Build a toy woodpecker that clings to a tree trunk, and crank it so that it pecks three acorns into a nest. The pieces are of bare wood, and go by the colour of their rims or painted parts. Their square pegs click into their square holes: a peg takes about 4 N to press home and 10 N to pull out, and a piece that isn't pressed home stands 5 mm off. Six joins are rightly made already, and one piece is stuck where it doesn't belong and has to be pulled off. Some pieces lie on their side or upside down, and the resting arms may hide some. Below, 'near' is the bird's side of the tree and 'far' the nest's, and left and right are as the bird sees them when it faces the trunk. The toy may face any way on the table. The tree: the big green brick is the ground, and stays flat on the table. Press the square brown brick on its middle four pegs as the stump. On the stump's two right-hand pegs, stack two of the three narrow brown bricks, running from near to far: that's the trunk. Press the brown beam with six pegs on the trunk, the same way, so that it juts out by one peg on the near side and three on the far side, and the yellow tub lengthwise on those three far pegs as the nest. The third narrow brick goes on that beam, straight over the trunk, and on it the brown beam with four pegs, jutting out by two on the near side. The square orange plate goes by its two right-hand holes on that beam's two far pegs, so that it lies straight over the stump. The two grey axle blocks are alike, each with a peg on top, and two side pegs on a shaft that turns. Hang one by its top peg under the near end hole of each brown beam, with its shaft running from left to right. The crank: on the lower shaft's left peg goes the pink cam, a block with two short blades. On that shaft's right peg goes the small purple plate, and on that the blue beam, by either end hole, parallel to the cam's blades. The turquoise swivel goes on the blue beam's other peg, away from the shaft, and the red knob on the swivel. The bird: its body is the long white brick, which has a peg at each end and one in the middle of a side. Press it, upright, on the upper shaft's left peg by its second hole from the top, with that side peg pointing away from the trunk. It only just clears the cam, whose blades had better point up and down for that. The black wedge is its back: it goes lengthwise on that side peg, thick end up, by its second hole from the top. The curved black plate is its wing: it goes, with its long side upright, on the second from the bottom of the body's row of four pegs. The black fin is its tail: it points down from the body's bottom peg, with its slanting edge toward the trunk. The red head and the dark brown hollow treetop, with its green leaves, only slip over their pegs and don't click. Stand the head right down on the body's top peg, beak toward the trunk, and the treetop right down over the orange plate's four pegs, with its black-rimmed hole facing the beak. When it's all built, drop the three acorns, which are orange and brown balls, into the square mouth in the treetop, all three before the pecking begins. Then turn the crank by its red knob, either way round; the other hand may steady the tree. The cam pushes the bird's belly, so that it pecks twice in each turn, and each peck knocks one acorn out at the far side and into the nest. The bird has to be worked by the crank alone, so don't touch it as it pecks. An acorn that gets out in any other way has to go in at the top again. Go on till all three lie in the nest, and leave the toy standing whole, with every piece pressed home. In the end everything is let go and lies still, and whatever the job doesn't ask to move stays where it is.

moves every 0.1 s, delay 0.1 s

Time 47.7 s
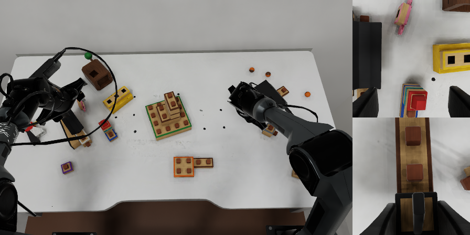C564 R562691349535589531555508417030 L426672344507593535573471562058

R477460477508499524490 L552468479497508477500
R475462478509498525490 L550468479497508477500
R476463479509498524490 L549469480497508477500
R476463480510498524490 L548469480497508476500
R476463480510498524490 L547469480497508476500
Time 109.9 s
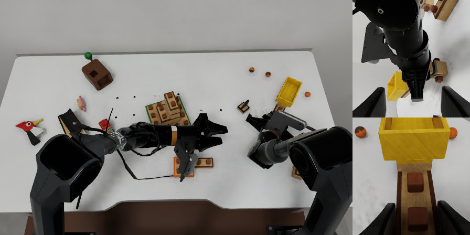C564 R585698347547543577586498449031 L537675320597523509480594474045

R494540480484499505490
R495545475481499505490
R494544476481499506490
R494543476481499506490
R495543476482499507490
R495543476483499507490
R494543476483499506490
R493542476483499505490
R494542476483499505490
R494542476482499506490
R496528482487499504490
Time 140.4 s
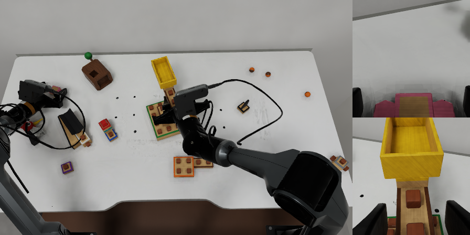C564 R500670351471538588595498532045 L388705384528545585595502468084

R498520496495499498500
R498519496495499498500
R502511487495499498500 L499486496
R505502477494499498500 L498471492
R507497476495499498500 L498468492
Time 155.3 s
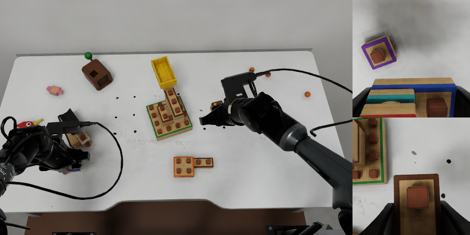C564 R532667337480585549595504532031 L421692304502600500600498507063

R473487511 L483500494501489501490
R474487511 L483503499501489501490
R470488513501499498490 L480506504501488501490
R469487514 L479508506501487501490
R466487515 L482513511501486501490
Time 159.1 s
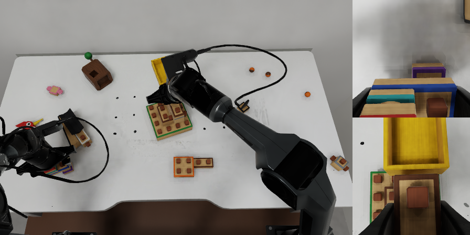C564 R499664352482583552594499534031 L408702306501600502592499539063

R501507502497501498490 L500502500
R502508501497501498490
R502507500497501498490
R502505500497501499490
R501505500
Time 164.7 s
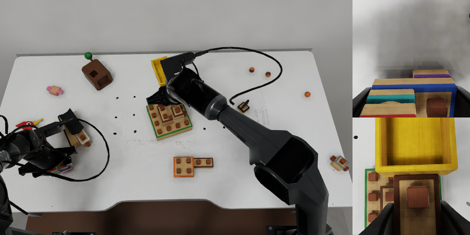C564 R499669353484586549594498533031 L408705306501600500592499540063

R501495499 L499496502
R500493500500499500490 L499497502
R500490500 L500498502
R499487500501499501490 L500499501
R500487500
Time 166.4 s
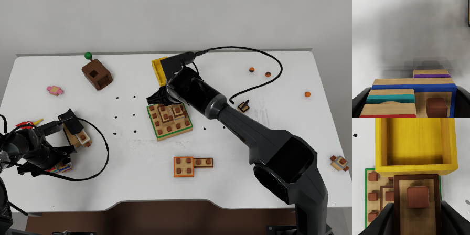C564 R499669352485587548594498534031 L407704307501600501592499540063

R499494501
R499494501
R499494501
R499494501
R499495501
R498495501
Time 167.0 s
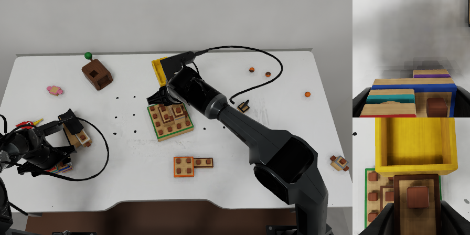C564 R499669352485587547594498534031 L407704307501600501592499540063

R498496502
R498496502
R498500502
R498505501
R498505502501500501515
R498505502501500501515
R499503502501500501513
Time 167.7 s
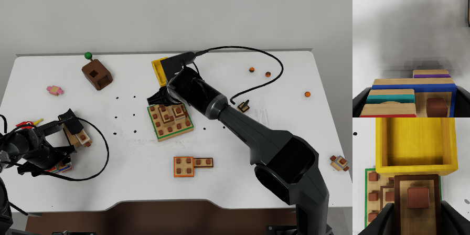C564 R499668352484586549594498535038 L407704307501600501592499540063

R501511500
R503520498497501497500
R503523498496501496500
R503522497496501496500
R505507490495501496500 L503482500500503498490
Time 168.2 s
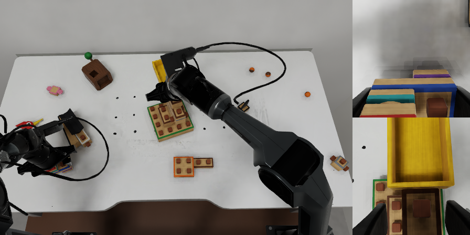C564 R498665353481584551594500535045 L407704307501600501592499540063

R508488483495500496500 L506464499499506497490
R503471478499499499500 L517462498499512494490
R495459476504497503500 L528471496498516492490
R491461480506496505500 L528484496498514492490
R480474484507494506500 L529490496498514492490
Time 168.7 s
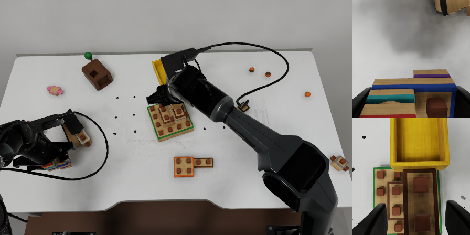C564 R499659348482584550593499535045 L412693307505600500596495527063

R469486489508492507500 L529493497499514491490
R465491492509492507500 L528494498499514492490
R460493492509491508500 L532496498499516490490
R459494494509491508500 L535496498499518489490
R461497495508492508500 L539498497499521488490
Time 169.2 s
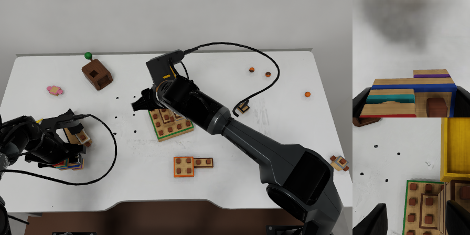C564 R487653344469576557589503545045 L423690306515599496599485507063

R464499496506493507500 L540500497499522488490
R470498496505494506500 L540503496498522488490
R474496496504495505500 L540506496498522488490
R482494498503497504500 L541508496497522488490
R489494499503498502500 L542510496497522487490
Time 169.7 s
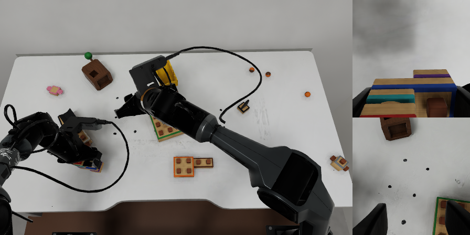C564 R475654342458569559585507552045 L439690305527596489593471477063

R494495500 L539513496497520488490
R496496501 L534514496498517489490
R496496500 L526513497498512492490
R496497500 L519514499499509494490
R497497500 L514515500500507495490
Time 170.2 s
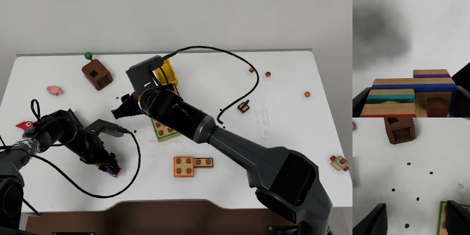C564 R474653342457568559584506553045 L452695303535591478580459456063

R498498500 L511515501500506495490
L509513500500505496490
L507512499499503497490
L505512499
L503512499
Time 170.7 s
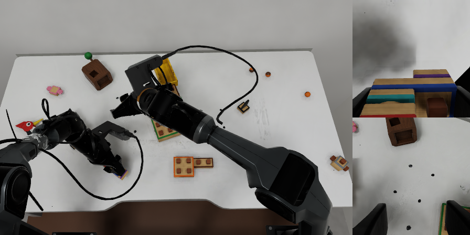C564 R473652342457567560584507554045 L455699304537590475574456449063

L502513499
L502512497
L502509496
L502506496
L502505496
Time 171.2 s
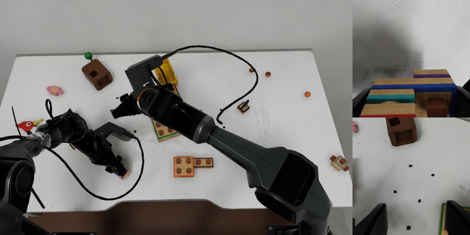C564 R473652342457567560584507554045 L456702305537590476573456448063

L502504496
L502504496
L501503496
L501502497
hold
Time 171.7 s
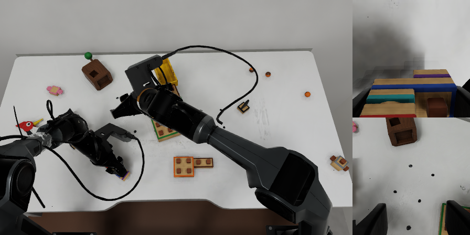C564 R473652342457567560584507554045 L456703304538589475573455449063

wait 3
L500503500
L500506500
L500506500
L500507500
L500507500
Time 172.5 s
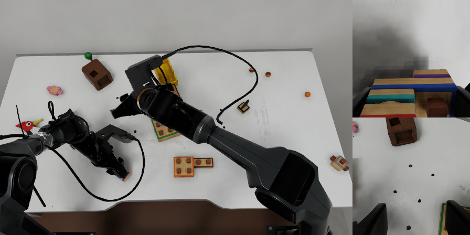C564 R473652342457567560584507554045 L456705303538589474573454450063

L500506500
L500503500
hold
hold
hold
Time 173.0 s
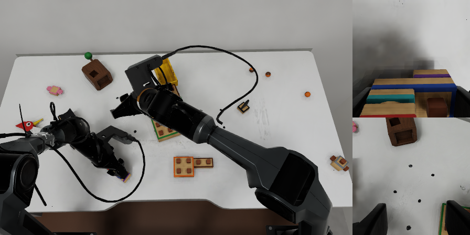C564 R473652342457567560584507554045 L456706303538589475573454450063

L500500500500501500516
L500500500500501500516
L500500500500501500514
hold
hold
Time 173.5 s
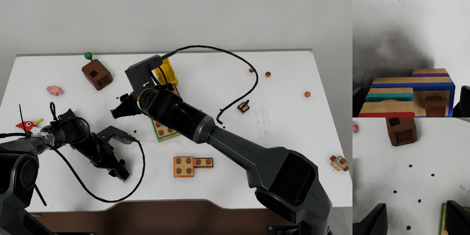C564 R473652342457567560584507554045 L456706303538589475573454449077

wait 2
L495490503
L491480506
L487470509
L483465512502500501500
L477468519505504503500
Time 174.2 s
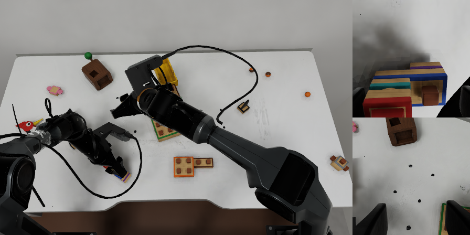C564 R473652342457567560584507554045 L454701305538589474572454448078

L473473525507508504500
L472479527507510505500
L471483529507513505500
L470487530507515505500
L472491526506513505500
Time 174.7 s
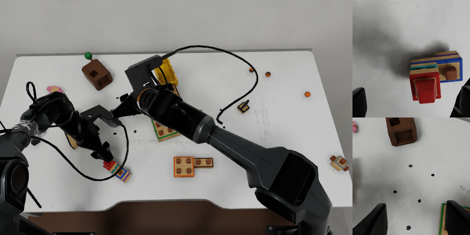C564 R473652342457567560584507554045 L445692316531593478566463435078

R498509487498497498500 L473493525506513505493
R496517475498494496500 L474494525505513506493
R494524466497492495500 L474494525505514506500
R495524461497491495500 L474495525505514506500
R496521461497491495500 L474495525506514506500
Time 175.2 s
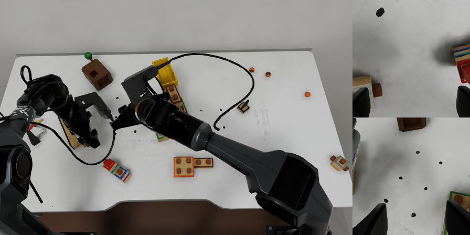C564 R471659335456571555581504559045 L436690327520596481554473420072

R497518462497491496500 L475495524506514506500
R497518462498491496510 L475495524506514506494
R497519460498490496510 L475496524506514506494
R497520460497490497505 L475496524506513506500
R497520461498490497505 L474496525506514507500
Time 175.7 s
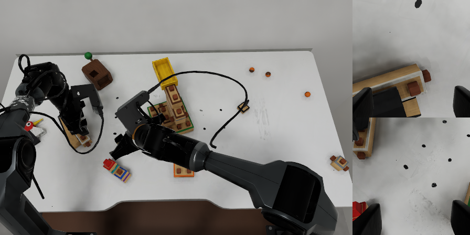C564 R469667319454575547572501569054 L428689337510599486538483409066

R497521461497490497505 L473496526506514508500
R497518466497492497500 L475497523505513507500
R497520468498492497500 L473497526505515507495
R496522468498492497500 L470497530506517508495
R498518476498495497500 L475497523504513507500
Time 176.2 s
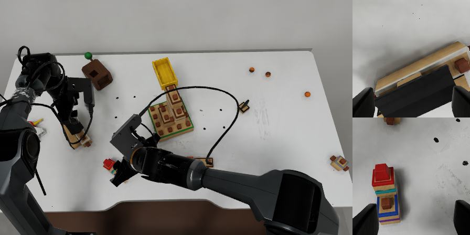C564 R467675306452578539562499578058 L420689348500600493519493402063

R497519481498496497500 L474497523504513507500
R496523484498496496500 L471498527505514508500
R498522488498497496500 L475498523504512507500
R498523492498498496500 L472498525504513507500
R497522495498498497500 L470499529505514508500
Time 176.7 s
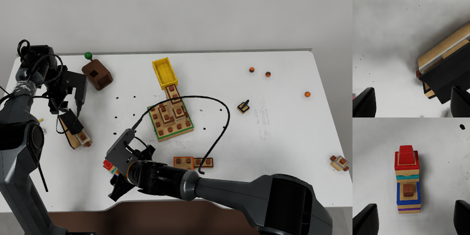C564 R464682299452580535557499582058 L411689358491600500499499400062

R497519497498499497500 L473498527504513507500
R495517500 L471500528504513508500
R494514502 L469501530504513508500
R495510502 L473500523504510507500
R497506501 L474502520503509506500
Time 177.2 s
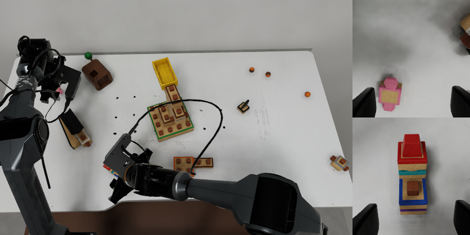C564 R462689298454582533555498584058 L402691370484598508479504402062

R499502500 L476503519503508506500
L479502518503507505500
L481503514502505504500
L483503511502504504500
L485503509501503503500
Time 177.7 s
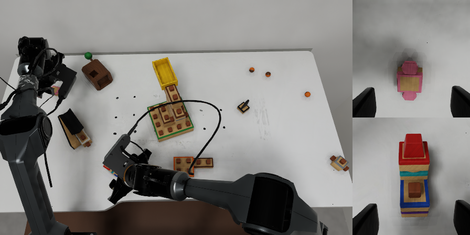C564 R462690299454582533555498584058 L396695377480597512468505406062

L486502507501502503500
L488502505
L489503502
L489503501
L489503502
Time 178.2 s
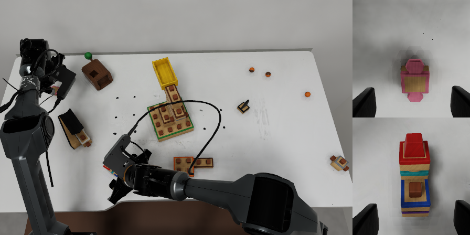C564 R462690298454582532555498584058 L394698379479597512464504407062

L490502502
L491500502
L492498502
L492497502
L492496502
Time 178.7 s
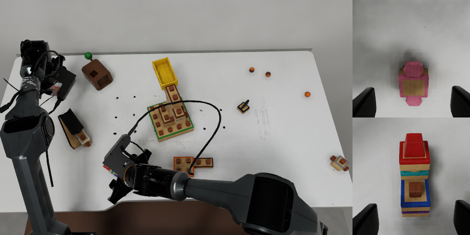C564 R462690298454582532555498584058 L393700379479597512465504407062

L493496502
L495496502
L498498501
hold
hold
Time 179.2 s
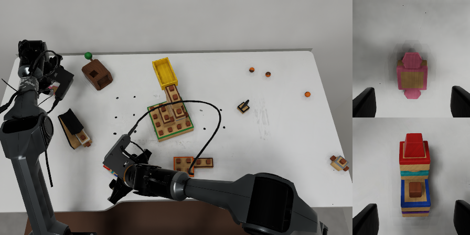C564 R462690298454582532555498584058 L391699379478597513465504406062

hold
hold
R496507503 L499507500
R492513506 L497515502
R489519508 L495520503
R488521509 L495524503
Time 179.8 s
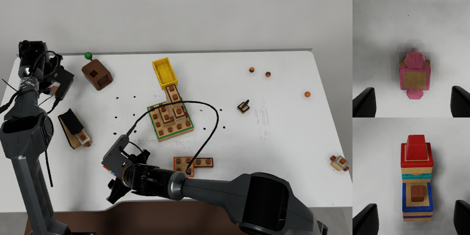C564 R461691299453582532555498584058 L391700380477596514465505407062

R489521511 L494525503
R489519511 L495522503
R493513509 L496515503
R494510508 L497507503
R494509508 L499502502
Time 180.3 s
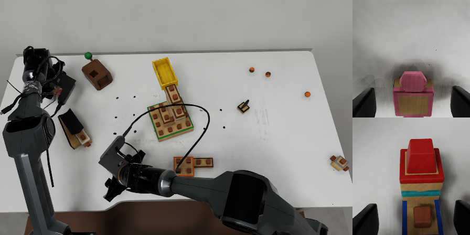C564 R456700301454583531555499583058 L389709380478597513465504406062

R494509508
R496507506
R497506506
R497506506
R496506506
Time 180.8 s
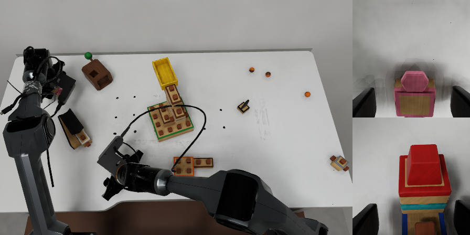C564 R454703303454583531555499583058 L389709380478597513465505406062

R497507506
R497506506
R498504505501500501460 L500501500500500501460
R499502505501500501460 L500500500500500501460
R500500504501500500460 L500500500500500500460
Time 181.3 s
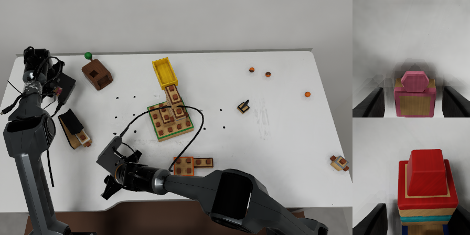C564 R452706303453583532555499583038 L389709381477596513465504406039

R501501503501500500470 L500501499500500500470
R502501503501500500470 L500501499500500500471
R502501503501500500470 L501501499500500500471
R502501503
R502501502
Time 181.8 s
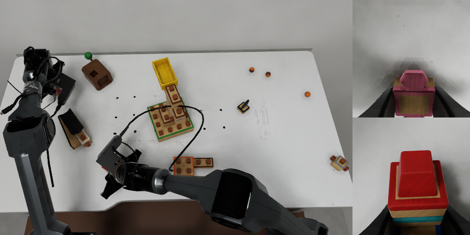C564 R452705304453582532555499583031 L389709381477596513465505407031

R502501501
R501501499
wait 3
R502487499499501500490 L501487499
R504474499498502500490 L503474499501499501490
R516466498494509501490 L514466493504497502490
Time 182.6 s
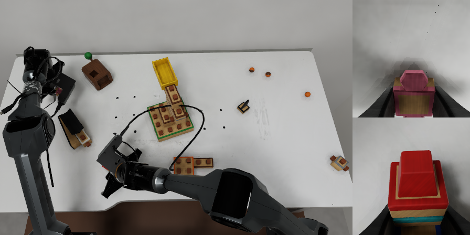C564 R453705305453582532556499583031 L389709380477596513465504406031

R527461498490515501490 L526461488508496504490
R533468500487518502490 L537467486511496504490
R534476502486519501490 L542474489514497504490
R528484502488516501490 L535482492513498502490
R526487501489515500490 L534484491514498500490
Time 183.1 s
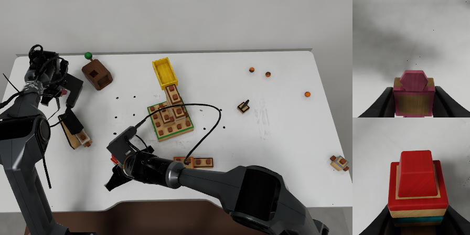C564 R462694305457585530570510571031 L399699373472594519470510405031

R526487501489515501490 L535484490516498499490
R524488501490514501490 L534484490517498498490
R526487503489516501490 L537484491519499496490
R528487504488517501490 L539484491520499493490
R523489503489515501490 L532486494517500493490
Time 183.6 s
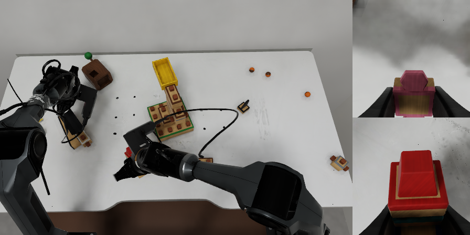C564 R472690306462589527582518554031 L412695366472590535475528408031

R525490503488516501490 L534486494517500490490
R527490503487517502490 L536486492519501488490
R531489505485520502490 L540486490519501484490
R532489506484522502490 L542486490519501481490
R531490506484522502490 L541486491517501479490
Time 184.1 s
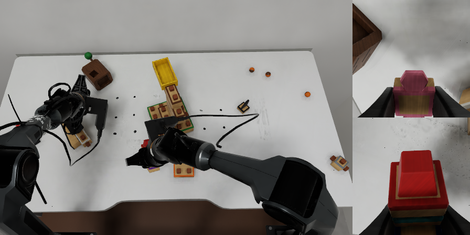C564 R483687310467592522592527530031 L425692360485583554482551416031

R530490506484521502490 L541487490515501478490
R529491506484521502490 L539487491513501478490
R529492507484521502490 L539487491512501476490
R529493507484521502490 L538486492509500474490
R528493507484521502490 L538486491508502474490
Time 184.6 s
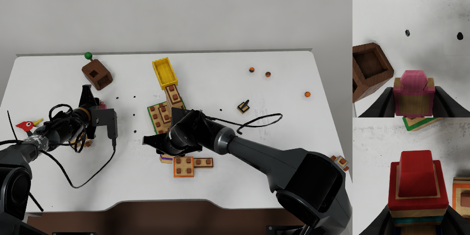C564 R495685314470594513595531495031 L440690354507574567500567426031

R527493508484521502490 L537487490505503474490
R527493508484521502490 L536488490504503474490
R526494509484521503490 L534488491502502474490
R525494510485521503490 L533488491501502474490
R524494512485521504490 L532488491499502474490
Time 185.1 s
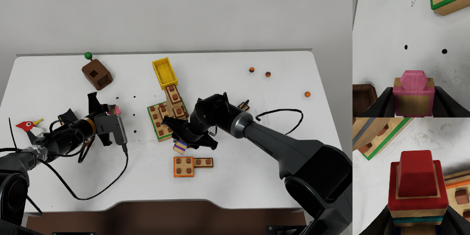C564 R506684320470595504588529461031 L454687348533565568521566428031

R523495513484521504490 L531489491498503475490
R522496515484520504490 L531491490496504475490
R521497517484520504490 L531493490495505476490
R520499519484520504490 L532494489493505476490
R519500521484521504490 L532494489492506476490
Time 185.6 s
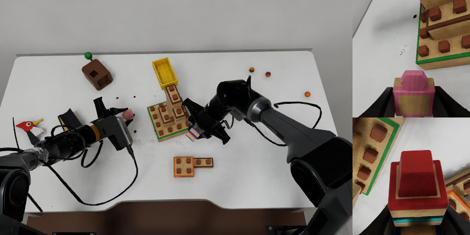C564 R517684328467594497571522433031 L466684343555554564538552423031

R516502524483520504490 L531494490491507477490
R515503526483520505490 L531494490490507477490
R509505527484519505490 L532494491490508478490
R505506528486517505490 L533492492490509478490
R494506522487514504490 L535491493490510479490
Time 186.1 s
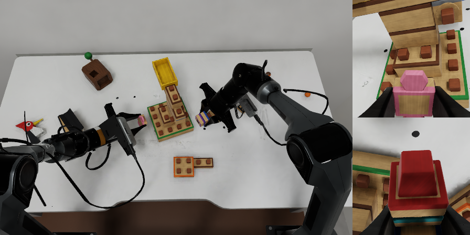C564 R524687340461592489547510412031 L477684338574544551544527414031

R487504516489511504490 L534490494491510481490
R486501508492507504490 L526491496494508486490
R485498500494504503490 L522492499496507488490
R484496495496501503490 L520493501497507490490
R484495493497500502490 L520493501497507490490
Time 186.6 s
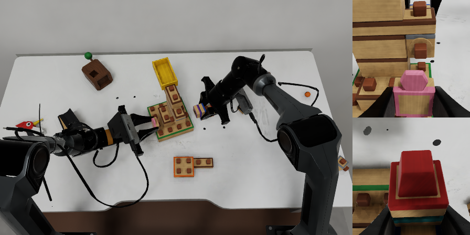C564 R522690346457589487534502406031 L487683336586533539539507408031

R485495493497499502490 L517493501498506492490
R489495496498499502490 L515494502499504494490
R492495497498500502490 L514494504500503496490
R494495497498500502490 L513495505501502497490
R494496497498500502490 L513494506501502497490
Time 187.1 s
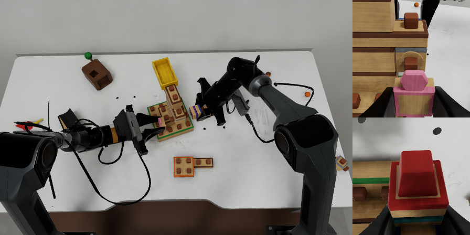C564 R520690345457589486534501406031 L491683335590529533534501406031

R494496497498499502490 L511495506502501497490
R494495497498499502490 L508495506
R495496497 L506495505
R497497497 L504494505
R499499498 L504494505
